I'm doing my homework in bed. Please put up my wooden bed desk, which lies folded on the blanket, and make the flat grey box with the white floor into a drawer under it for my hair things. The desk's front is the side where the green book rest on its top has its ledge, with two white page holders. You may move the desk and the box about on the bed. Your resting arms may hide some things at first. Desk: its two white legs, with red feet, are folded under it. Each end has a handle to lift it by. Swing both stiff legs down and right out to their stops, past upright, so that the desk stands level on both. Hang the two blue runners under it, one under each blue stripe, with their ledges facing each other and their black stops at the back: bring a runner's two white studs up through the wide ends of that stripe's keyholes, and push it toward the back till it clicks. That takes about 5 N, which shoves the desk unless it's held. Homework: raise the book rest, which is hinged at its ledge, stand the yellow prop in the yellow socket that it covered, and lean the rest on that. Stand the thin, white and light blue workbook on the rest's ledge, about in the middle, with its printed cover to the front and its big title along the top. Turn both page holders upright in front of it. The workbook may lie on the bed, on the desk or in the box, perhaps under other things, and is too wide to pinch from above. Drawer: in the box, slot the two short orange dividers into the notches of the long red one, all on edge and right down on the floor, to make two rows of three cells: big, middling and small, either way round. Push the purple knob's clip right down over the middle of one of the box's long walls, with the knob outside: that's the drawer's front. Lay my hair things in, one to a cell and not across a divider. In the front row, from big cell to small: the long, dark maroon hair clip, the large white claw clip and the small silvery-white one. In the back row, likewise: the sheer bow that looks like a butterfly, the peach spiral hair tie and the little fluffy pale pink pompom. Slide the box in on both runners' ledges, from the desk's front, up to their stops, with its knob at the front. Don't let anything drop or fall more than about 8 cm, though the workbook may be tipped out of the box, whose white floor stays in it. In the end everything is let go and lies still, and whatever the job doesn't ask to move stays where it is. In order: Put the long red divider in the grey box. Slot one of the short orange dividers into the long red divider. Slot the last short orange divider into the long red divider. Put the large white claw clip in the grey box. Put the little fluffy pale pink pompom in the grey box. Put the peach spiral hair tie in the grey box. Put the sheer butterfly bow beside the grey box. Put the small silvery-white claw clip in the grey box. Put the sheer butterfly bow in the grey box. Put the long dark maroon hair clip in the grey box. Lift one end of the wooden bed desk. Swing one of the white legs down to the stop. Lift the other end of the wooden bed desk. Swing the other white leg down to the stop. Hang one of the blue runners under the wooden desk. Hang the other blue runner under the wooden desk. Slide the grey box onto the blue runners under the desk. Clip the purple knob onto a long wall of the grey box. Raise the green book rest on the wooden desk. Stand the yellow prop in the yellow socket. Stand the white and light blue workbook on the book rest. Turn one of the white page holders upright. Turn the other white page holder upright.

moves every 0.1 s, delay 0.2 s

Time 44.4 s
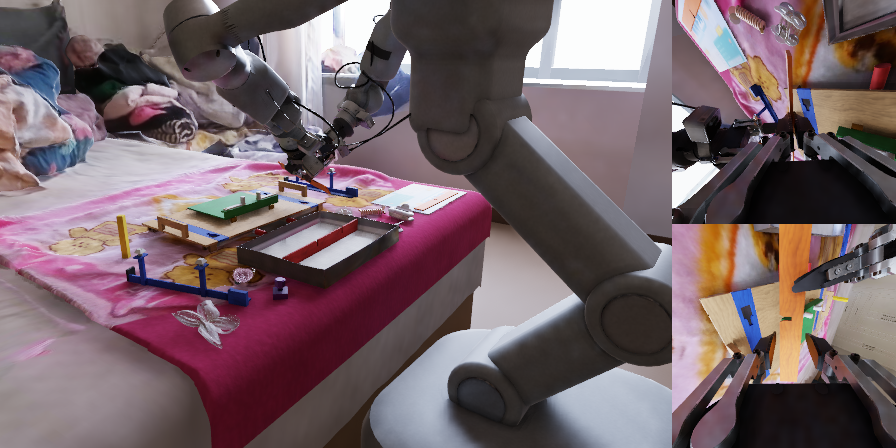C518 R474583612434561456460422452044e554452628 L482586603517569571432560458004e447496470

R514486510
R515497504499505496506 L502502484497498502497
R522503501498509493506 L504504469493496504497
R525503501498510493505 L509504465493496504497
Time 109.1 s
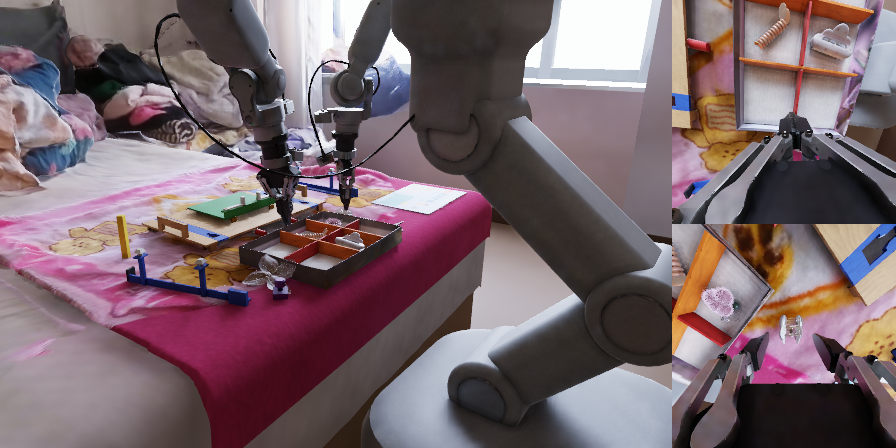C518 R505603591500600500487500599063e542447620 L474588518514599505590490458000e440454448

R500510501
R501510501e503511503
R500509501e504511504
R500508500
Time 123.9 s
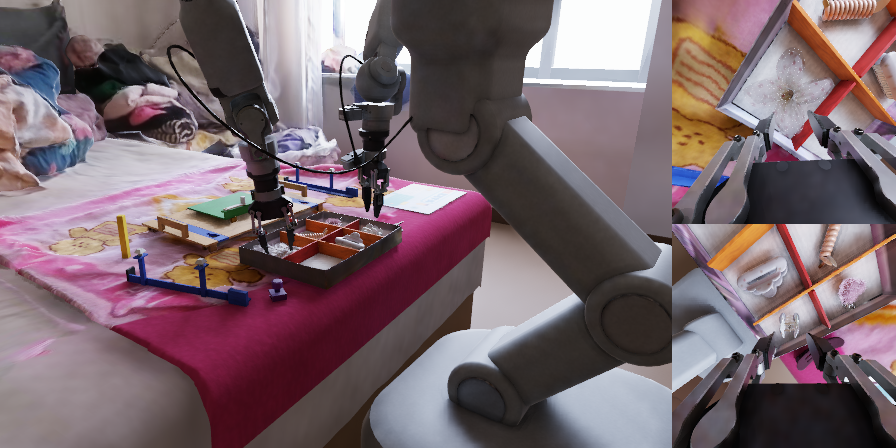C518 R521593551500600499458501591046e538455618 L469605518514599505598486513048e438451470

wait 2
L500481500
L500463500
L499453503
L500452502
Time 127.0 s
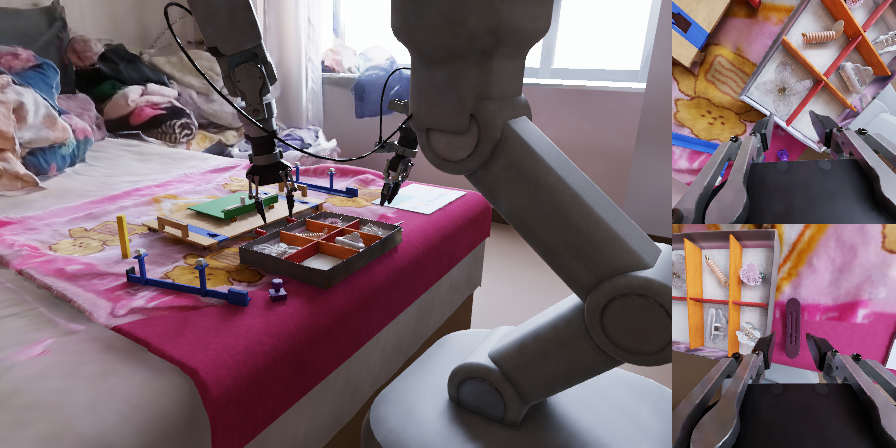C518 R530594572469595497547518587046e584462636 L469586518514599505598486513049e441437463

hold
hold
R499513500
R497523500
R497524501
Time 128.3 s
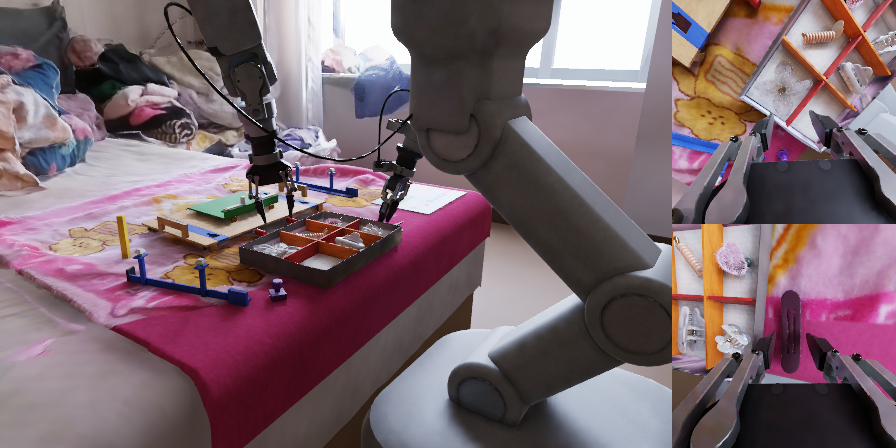C518 R529606571469595497547518586046e572469634 L469586518514599505598486513049e441437463

R499507503
R500504501500500500460
R500502500500500500460e490498497
R500502500500500500466e488497497
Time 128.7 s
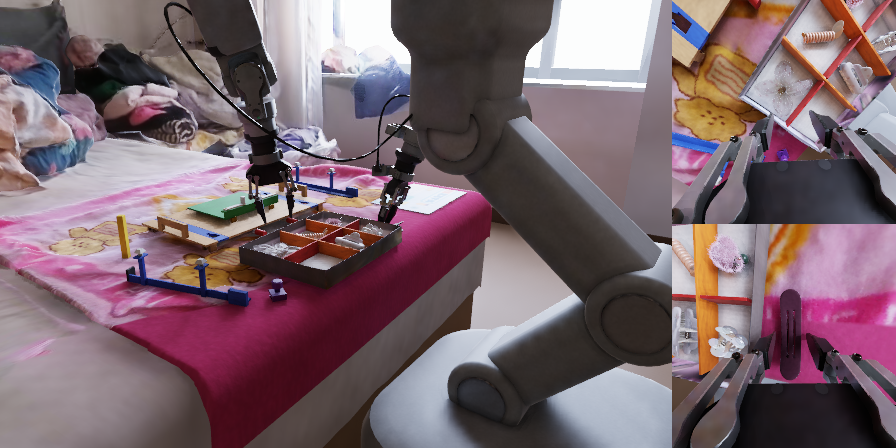C518 R528608571469595498547517587035e567469632 L469586518514599505598486513049e441437463

R500502501501499500476
R500502502501500500476
R500502502500500500476
R501502502
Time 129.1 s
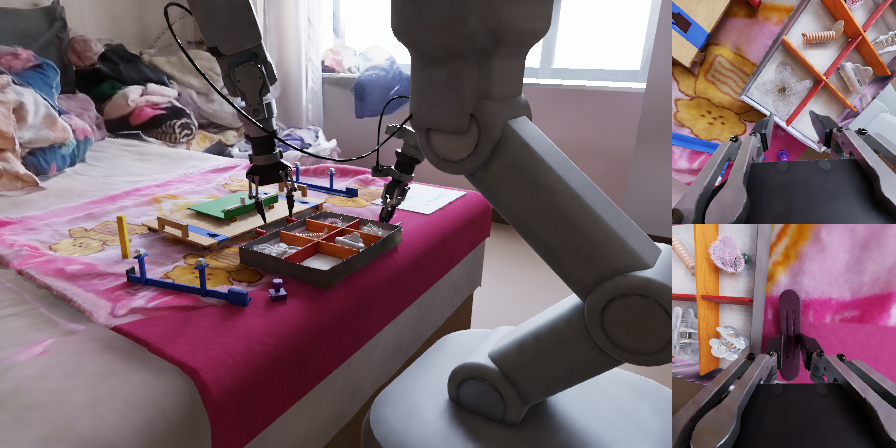C518 R528609571469595497547518587024e565469632 L469586518514599505598486513049e441437463

R501502502
R501502502
R501502502
R501502502
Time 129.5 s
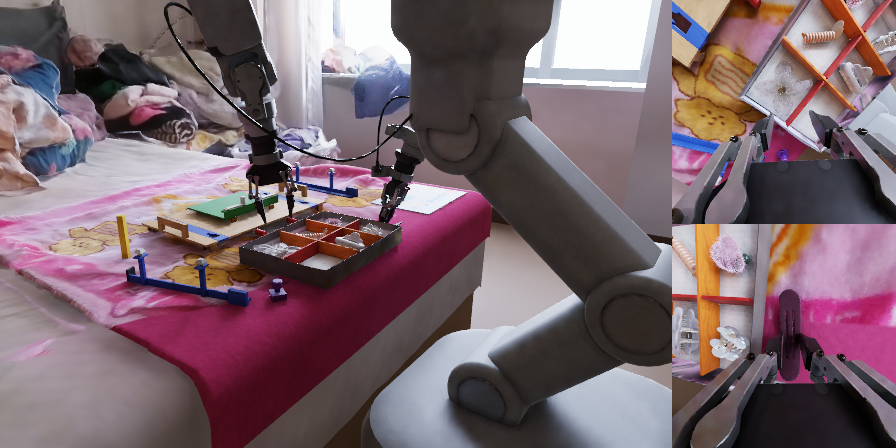C518 R528609571469595497547518587024e565468632 L469586518514599505598486513049e441437463

R501502502
R501501502
R501501502
R501502502
R501502502
R501501502
R501501502
R501502502
R499488499501498500490 L487501508502496502487
R498474496501496500490 L473501515504492504487
R495464491500494500490 L464502518505490505491
R496477495499496500490 L477502510503493503500
R491484488499494501490 L477502510503493504500e500499503
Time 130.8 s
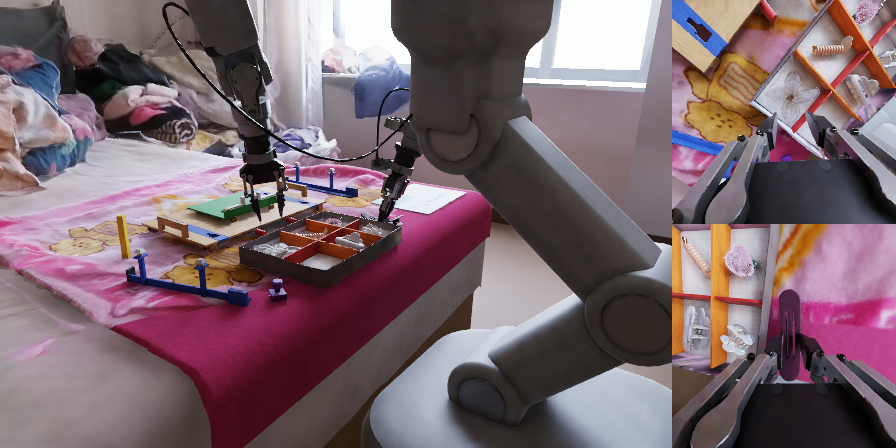C518 R528601570470595497542517589024e564463632 L461586523509599511597489521037e440437463

R488484479500490500490 L471502514504491505500e500501502
R483479472500488501490e474485490 L464502515504490506500
R488486483500493501490 L477501510503493503500
R488491481500493500490 L478501510502494503500
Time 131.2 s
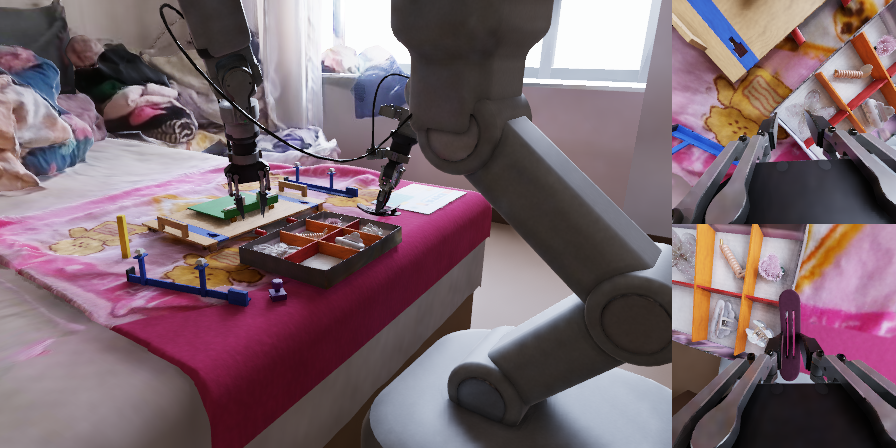C518 R523594563470595493531517593024e559457630 L451587528502599517595493532037e440438462

R484492474500491500490 L471502514503491504500
R478488468499490501490 L465502517505490505500
R486493481500494501490 L477502510503494504500e498510495
R485495481500494501490 L477502509502493504500e498511494
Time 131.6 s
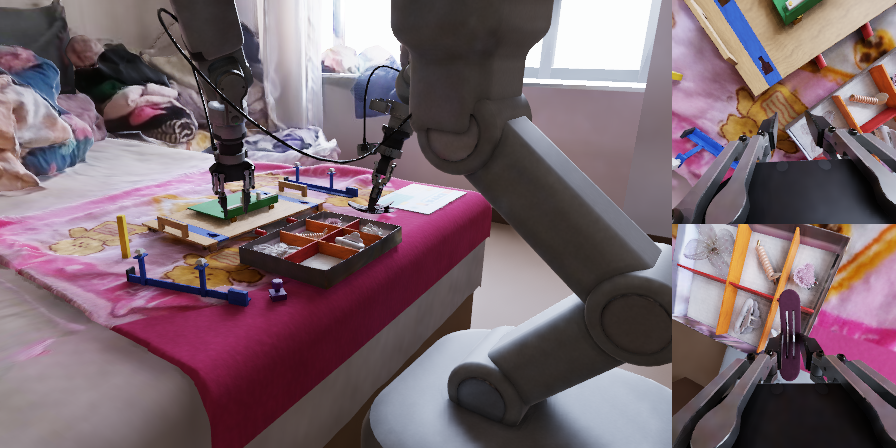C518 R518591553472595489520517596024e551455626 L441587534495598522591495542037e440441462

R483496474500492500490 L472502514504491504500
R479494467499490501490 L466501517505490505500
R486496479500494501490e491508495 L477501509503493503500
R486498480500495501490e493512495 L477502510503494503500
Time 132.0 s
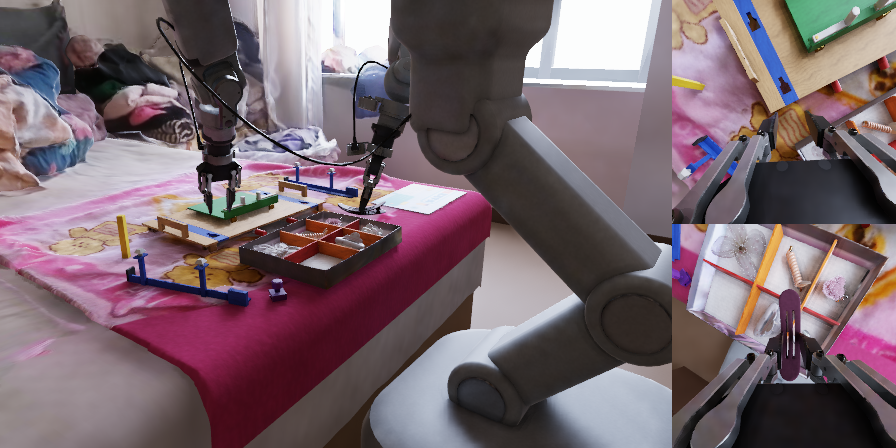C518 R512589543473595486509518598024e543456622 L431588539487596525586498552037e439444462

R483499472499493500490 L471502514504491504500
R479498467499491501490 L466502516504490505500
R485499480500494501490 L478501510502494503500e499513499
R487501480500494500490e494515495 L477501510502494503500e499515498
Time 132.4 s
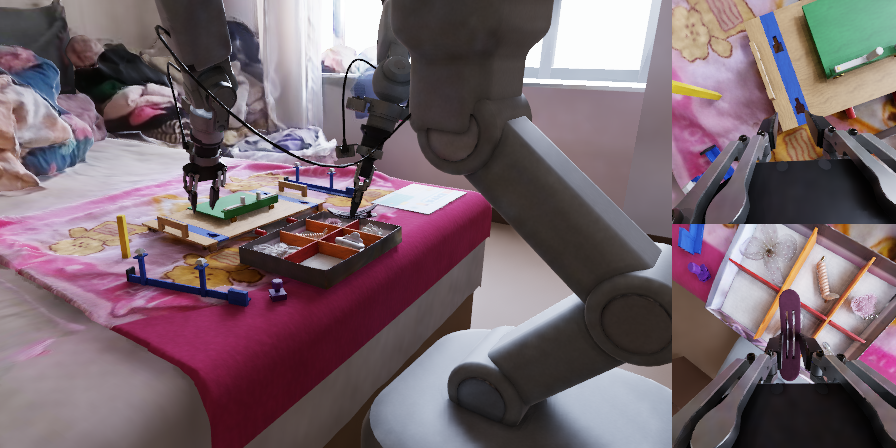C518 R506588533474595483499518598024e537460617 L420588545479593529579499561037e439448463

R483503473500492500490e492520492 L471502513504490504500
R478503466499491501490 L465502515505489505500
R485502479499494501490 L479502510503494504500
R486504481499493501490 L477502510502493504500
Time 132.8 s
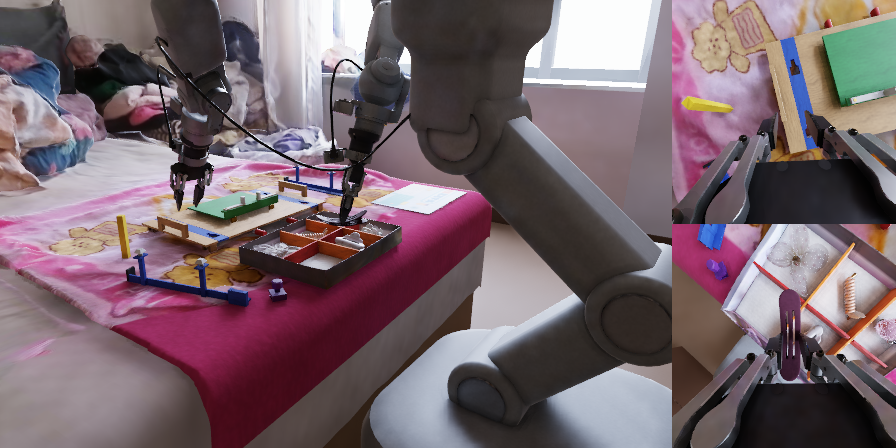C518 R500589523476595480488517598024e532464613 L410588550471591531572499569037e438453465

R485508476500489500490e491517488 L471502513503491504500
R481509471500488501490e490521485 L465501517504490505500e500519508
R487505483499494501490 L477501509503493503500e500515502
R492512490500496500490 L492502502
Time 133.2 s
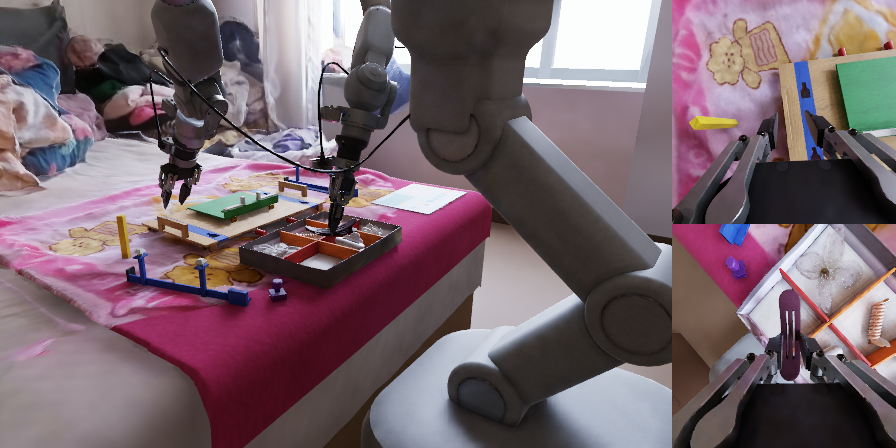C518 R495592514479595477475518595024e527469607 L399588556462587531564500577037e438456468

R494520493500495500490 L498501499
R496522493500495500490e500521494
R497519497501496500490e503520497
R498511496 L499501499
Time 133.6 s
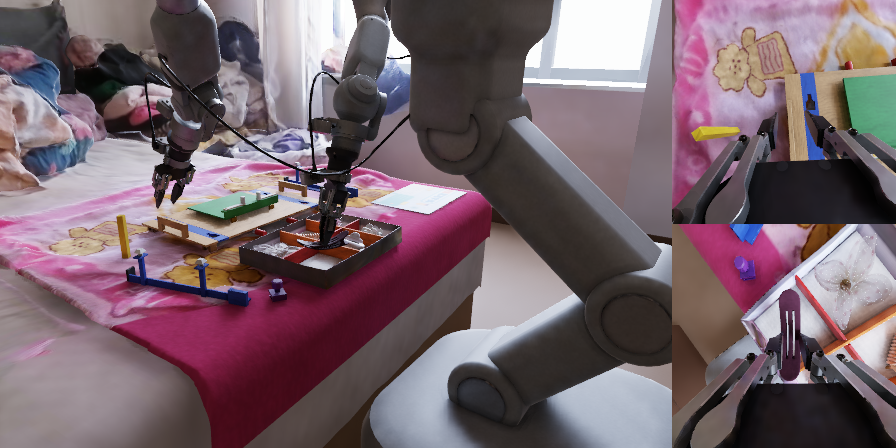C518 R492598510481595475467518593024e525474603 L398589557461587531562500578037e438459469

R498508497
R499509498
R500509499
R500508500
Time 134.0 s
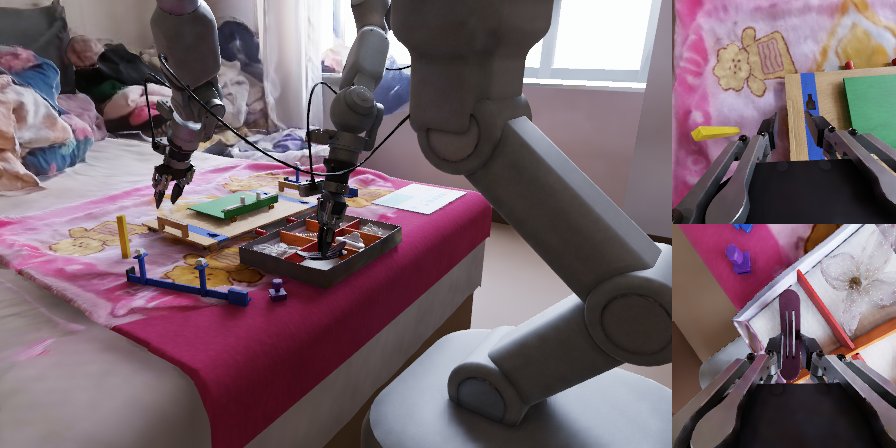C518 R492603509481595475466518592024e526479602 L398589557461587531562500578037e438459469

R500507499e503508501
R500507499e503509501
R500506500
R499503500499500500514
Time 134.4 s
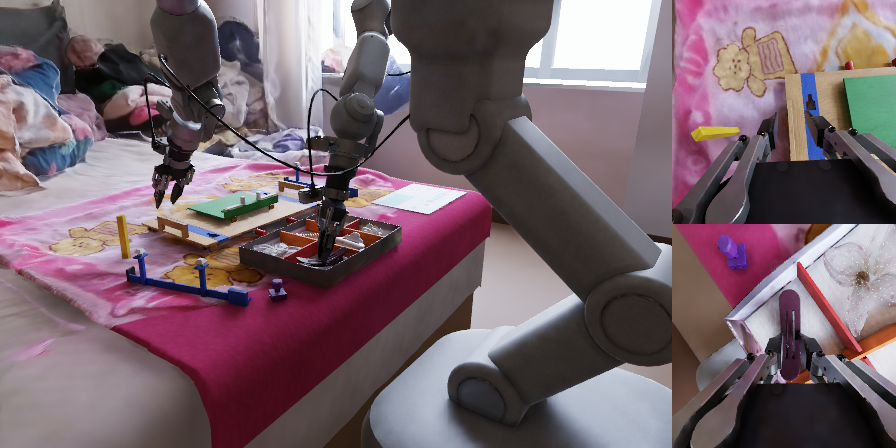C518 R492606509481595475466518592024e526481602 L397589557461587531562500578037e438459469

R499501500500500500514
R500501501500500500512
hold
hold
